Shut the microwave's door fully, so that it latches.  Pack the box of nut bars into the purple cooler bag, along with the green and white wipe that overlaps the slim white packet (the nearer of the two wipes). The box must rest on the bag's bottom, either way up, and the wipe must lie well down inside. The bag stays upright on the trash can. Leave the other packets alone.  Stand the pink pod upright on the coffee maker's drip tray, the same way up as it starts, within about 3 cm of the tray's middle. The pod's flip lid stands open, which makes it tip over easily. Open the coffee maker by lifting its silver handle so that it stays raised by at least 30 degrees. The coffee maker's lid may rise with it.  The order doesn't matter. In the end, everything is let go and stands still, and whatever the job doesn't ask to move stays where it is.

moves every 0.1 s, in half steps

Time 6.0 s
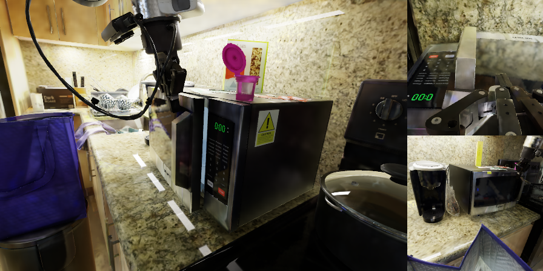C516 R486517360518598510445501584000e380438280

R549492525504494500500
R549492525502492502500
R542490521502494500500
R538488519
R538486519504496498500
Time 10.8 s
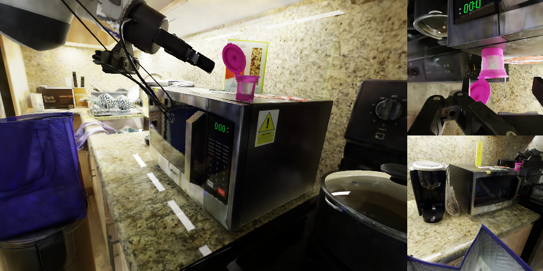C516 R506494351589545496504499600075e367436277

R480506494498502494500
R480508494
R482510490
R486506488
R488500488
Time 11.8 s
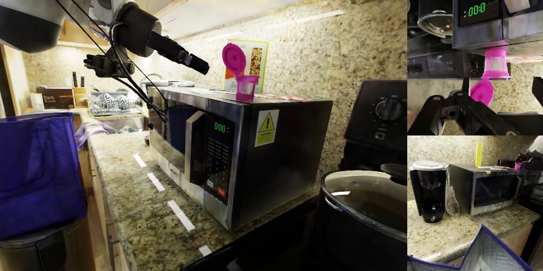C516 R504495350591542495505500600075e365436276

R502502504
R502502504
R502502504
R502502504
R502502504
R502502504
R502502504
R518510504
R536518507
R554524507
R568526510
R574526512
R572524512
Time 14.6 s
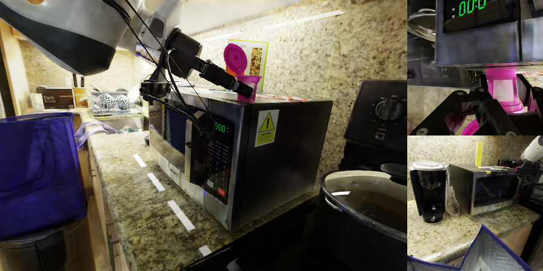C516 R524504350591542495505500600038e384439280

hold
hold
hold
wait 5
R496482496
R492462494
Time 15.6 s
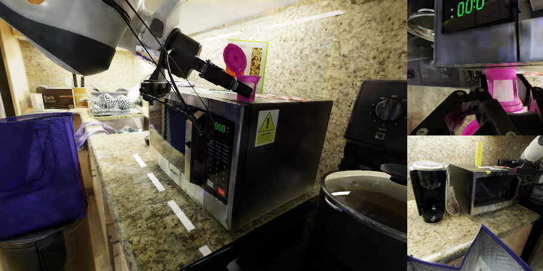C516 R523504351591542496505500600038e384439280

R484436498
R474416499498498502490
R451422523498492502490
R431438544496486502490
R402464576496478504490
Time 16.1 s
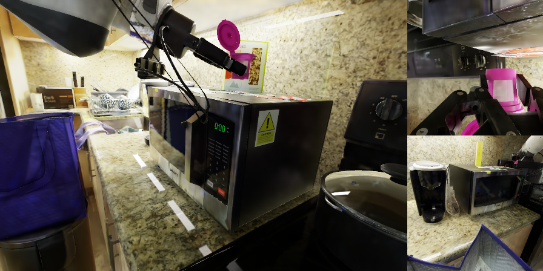C516 R519494357591541500501498600038e379438280

R380486595496474506490
R365496605494472506490
R359498607494470504490
R359496607494470504490
R361496605494470504490
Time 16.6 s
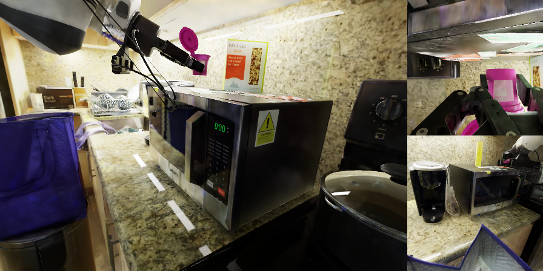C516 R496493382589542518481498598038e373437281

R363496603494470504490
R365496603494470504490
R367498605494470504490
R369498607494470504490
R373498609494468504490
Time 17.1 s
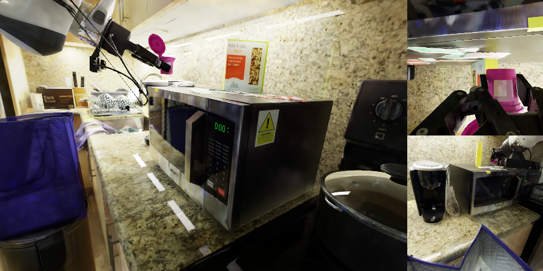C516 R471493405583543535462499593038e370437282

R377498615494468502490
R387512621496470502490
R393526629496472502490
R409548630496474500490
R423562630496478500490
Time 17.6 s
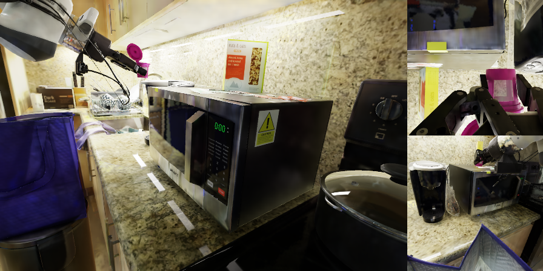C516 R447498427574545550444499583038e373439288

R439582625498486498490
R449594623500490498490
R453600623502492498490
R453604623502492498490
R455602623504492498490
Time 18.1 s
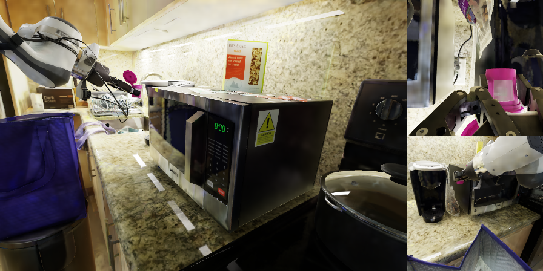C516 R435519448569545556437501577038e385448304

R457602623504492498490
R471602615504494498490
R487602610504496496490
R516598596
R536596587
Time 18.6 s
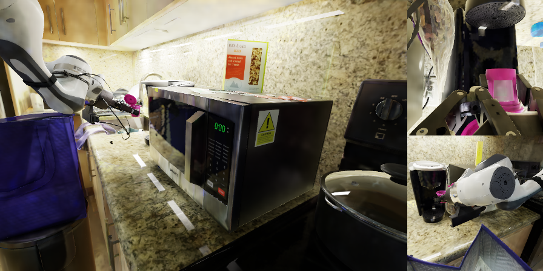C516 R428541466566544561432500574038e392463321

R552590575
R562588570
R564578566
R560570565
R554550563
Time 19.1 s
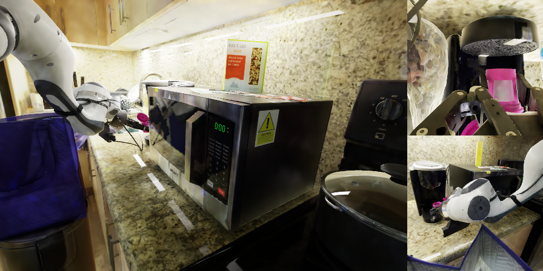C516 R438560475568543559434501575038e397481332

R548534563
R549518561
R549508561
R543502551
R535502543
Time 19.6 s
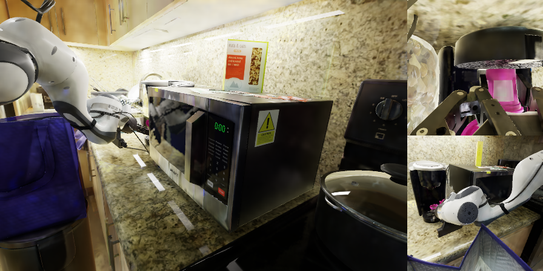C516 R445567482568542560434499575038e399494337

R523502533
R513502524
R508498518
R506498512
R506498508
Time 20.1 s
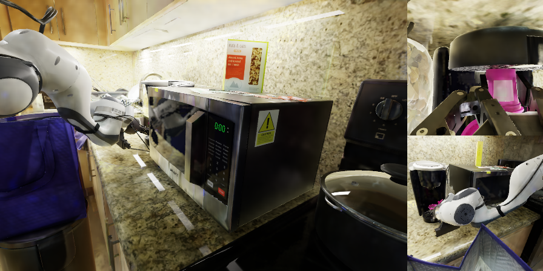C516 R447568485569541560434499576038e398499339

R506498506
R506498506496496500532
R506498504496496500532
R506498504498498502532
R506496502498500502525
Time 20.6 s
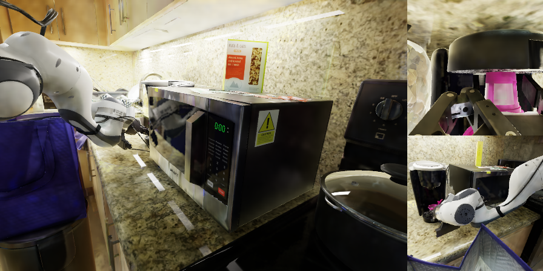C516 R447569486568542561433500574059e398500339

R504492502500500502516
R502490500500500502506
R500494500
R500496498
hold
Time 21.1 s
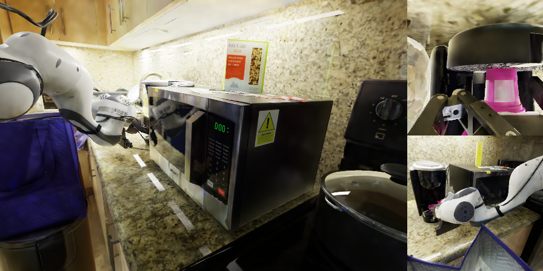C516 R448568486567542561433500574070e398501339

hold
hold
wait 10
R498502496
R498502496
R498502496
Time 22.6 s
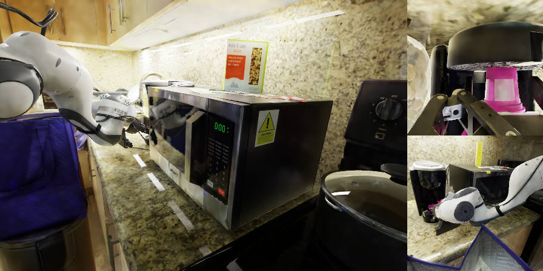C516 R448568486567542561433500574070e398500339

hold
hold
hold
hold
hold
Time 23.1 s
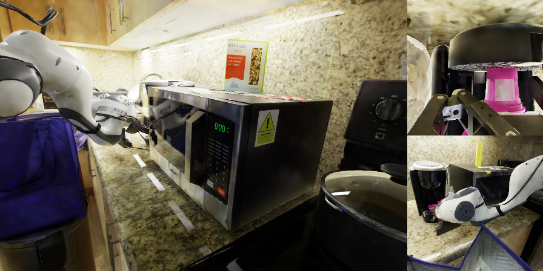C516 R448568486567543561433500574070e398499339

hold
R486492490
R475486477
R457474461
R449464447
R446452437
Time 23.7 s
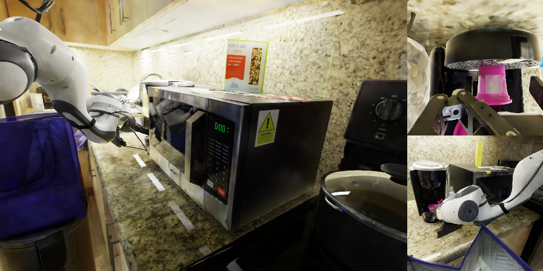C516 R441566483565545562432499573070e398492337

R448442431502504494500
R450420429502506494500
R450400427502506492500
R458388433504510490491
R462386437506512488491
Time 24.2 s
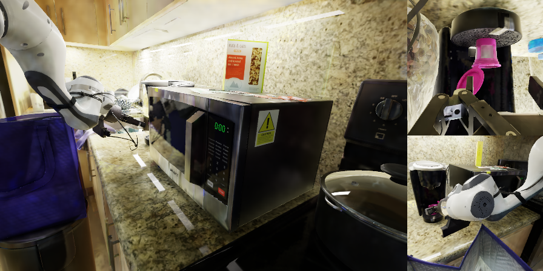C516 R430552473566543562432500573064e393474329

R469390445510516486476
R475394453512518484483
R479396467514520480469
R480398480516520480479
R482396504519520478469
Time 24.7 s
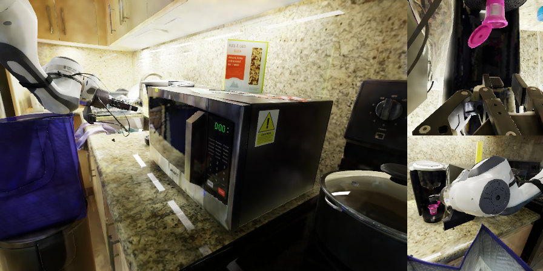C516 R426533467575532558438502579029e387462323

R487392524521520478479
R499404540518518482473
R509414554518516484480
R527436557514512490490
R541458557508510492500
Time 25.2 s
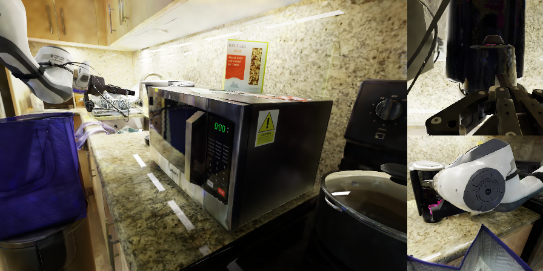C516 R426518470582520554445500583000e383462324

R547472555504508494500
R547476553502506496500
R531470547
R517462540
R509450536
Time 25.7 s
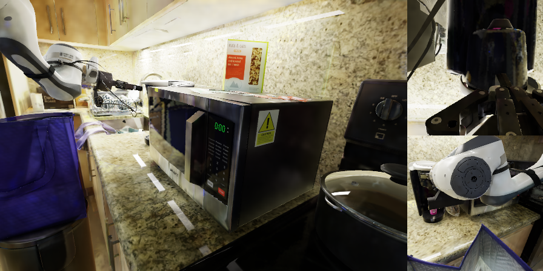C516 R432512473584518552447501585000e384464326

R505438534
R507428534
R509420534
R519418534
R525418537
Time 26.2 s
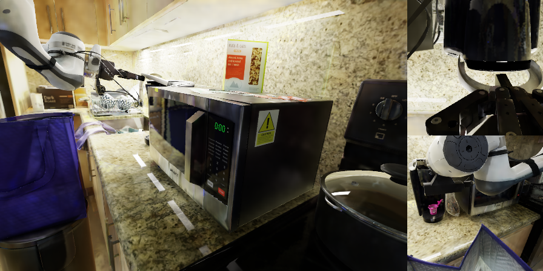C516 R435501476584518551448501585000e384464326

R533426539
R541432541
R525454533
R507474526
R466494507
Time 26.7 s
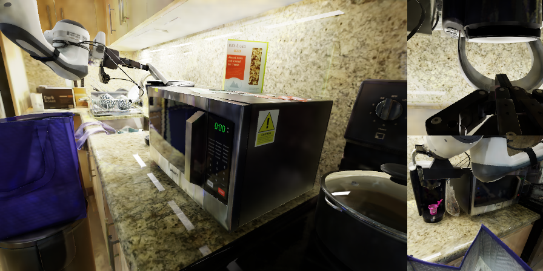C516 R438491477584518552447501585000e384464326

R434502490
R420504480
R421500468
R449494469504504498500
R475492475504506498500
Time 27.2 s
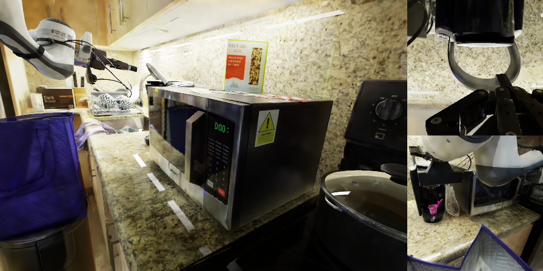C516 R426493475582519554445502583000e381461324

R494492484506506500500
R502492490506506500500
R504492494506506500500
R506492494504506500500
R504492496504504500500
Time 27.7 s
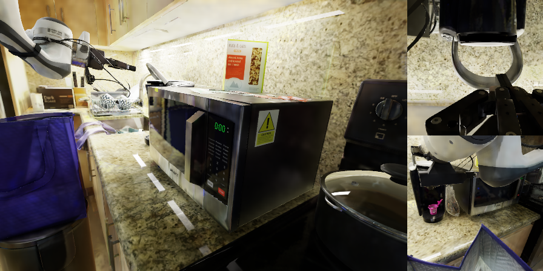C516 R426492474583518553446501584000e380459323

R500494500
R498496500
R498498502
R496498502
hold
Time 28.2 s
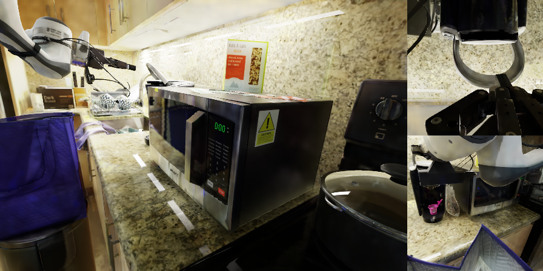C516 R426492474583518552447500585000e380459322

hold
hold
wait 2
R512498484496498504500
R521496468490494510500
R542490433482486518514
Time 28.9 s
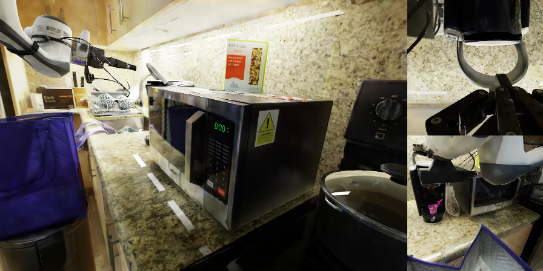C516 R427492472583521551448499585001e380457320

R556486401471476525508
R569480378467470527512
R569476362465466527500
R553482369467468525510
R537490381469470521505
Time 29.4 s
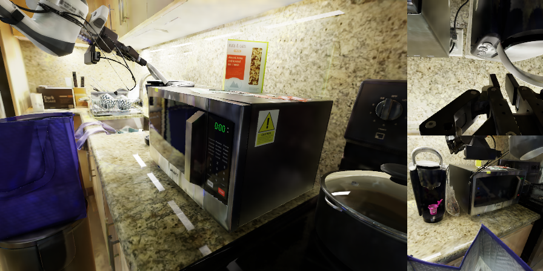C516 R443487452569546556436501577017e382446302

R524498401474474517507
R518500414476474515500
R518500426480476514506
R522498433482476510500
R524496435484476508505
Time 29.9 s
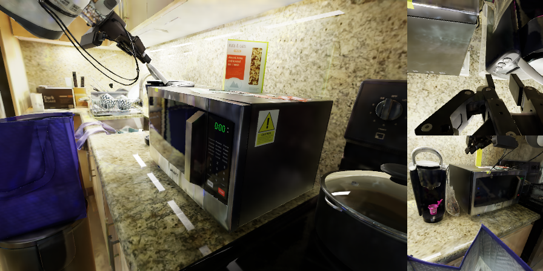C516 R449487436555563555428501570025e377440291

R526494437486476508500
R529492439488474506505
R531492439488474504500
R538492437490474502506
R544492435490474502500
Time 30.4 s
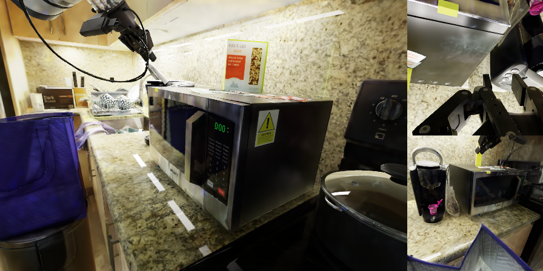C516 R456486425542571557420498560032e374438286

R550494429488474502507
R552496423488472502500
R556498419488468500506
R560498417488466500500
R568500414490464500507
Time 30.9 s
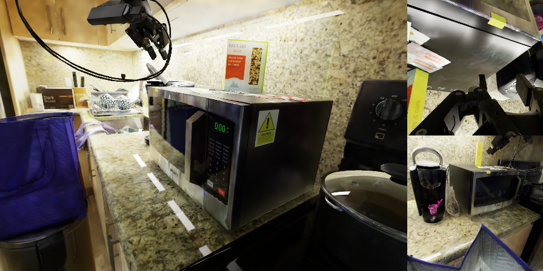C516 R467486410529575559412497548041e373437282

R572500414494462498500
R580500416498458496507
R586500420500456494500
R596500416502452494508
R604502416504448492505
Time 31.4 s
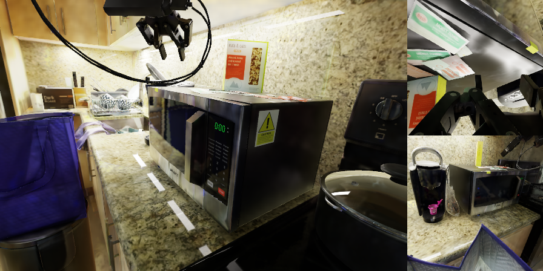C516 R481487391514576564404496526052e376437279

R620506413508444492509
R634510407508442492505
R638512409510442492509
R638514415510444492505
R620512437508454492506
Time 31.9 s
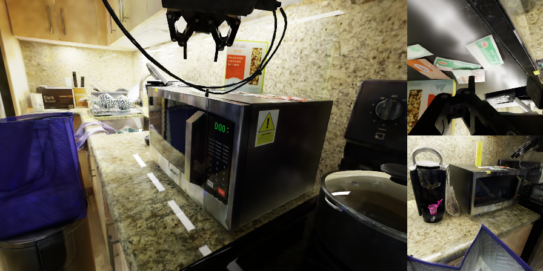C516 R499488370494572569400497495064e391441280

R601510454506462492500
R570508482504474494500
R548502499502482494500
R534500507502488496500
R526500505500492496500
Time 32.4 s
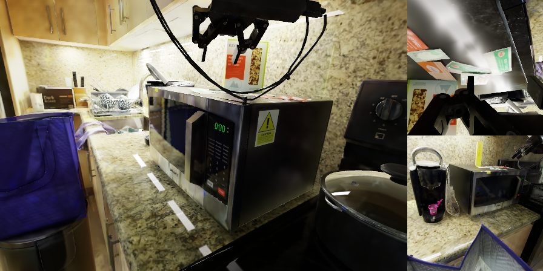C516 R507489366487571569401498483066e402447281

R522502503500494496500
R522504501500494496500
R520506498
R516504496
R510504496
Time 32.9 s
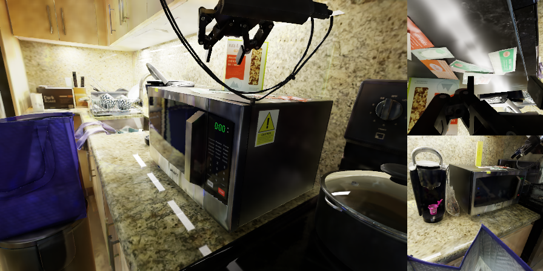C516 R510490366486570570402499481066e405448282

R504500496
hold
R496500498
R494500498
R496502496
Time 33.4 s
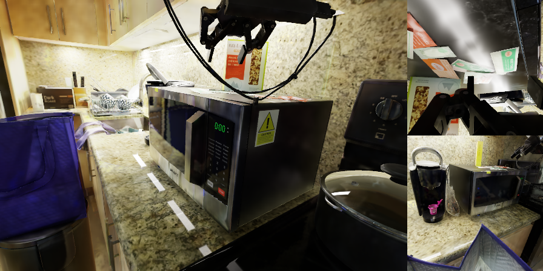C516 R511489366486570570402500480066e406449282

R496502496
R496502498
R496500498
R496500498
R496500498
R488510514500496500500
R477522529500490500500
R467538547500480500500
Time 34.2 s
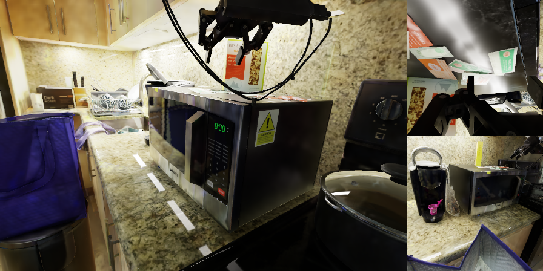C516 R509490368484571569402500478066e406449282

R463554561500474500500
R464564569500470500500
R468568571500468500500
R479560559500474498500
R491548546502480498500
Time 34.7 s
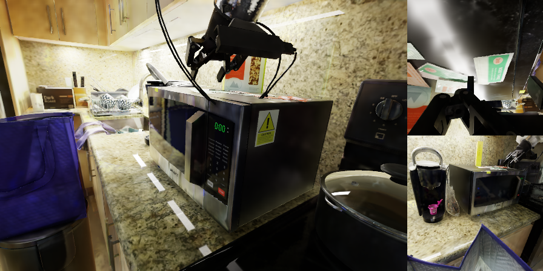C516 R500501379472571565407498462066e409452286

R501538528502488498500
R508534516502492498500
R510532510502496496500
R510534510
R510526510
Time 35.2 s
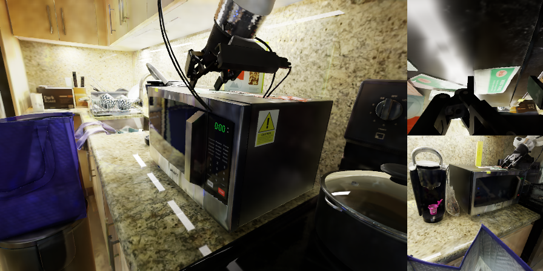C516 R500506380469571564409498458066e411454287

R508520510
R508516510502500496460
R508512510502500496460
R508512510502500496460
R508512510502500496460
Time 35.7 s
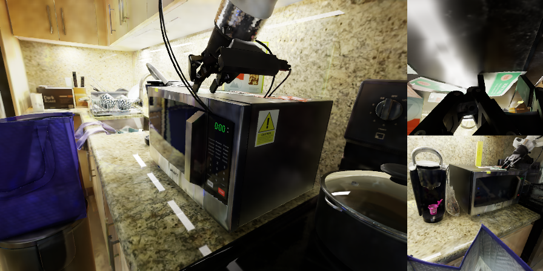C516 R500507380469571564409499458043e412454288

R508512508500500498460
R506512508500502498460
R506512506500502500460
R506512504500502500460
R506512502
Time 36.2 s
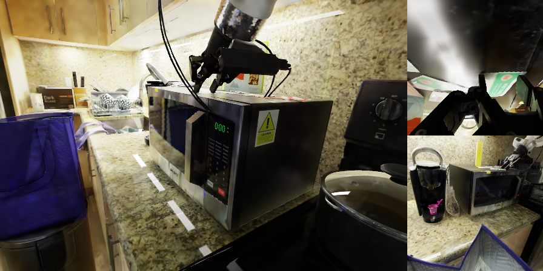C516 R500507381470571564409500458041e411454288

R506512502
R506512502
R504512502
R504512502
R504512502
R504512502
R504512502
R504512502
R504512502
R504512502
R504512502
R504512502
R504512502
R504512502
R504512502
R504512502
R500494498
R496474492
R486446482500506500490
R477416471500512500490
R457394467498518500490
R435384462498524502490
R397402475494524502490
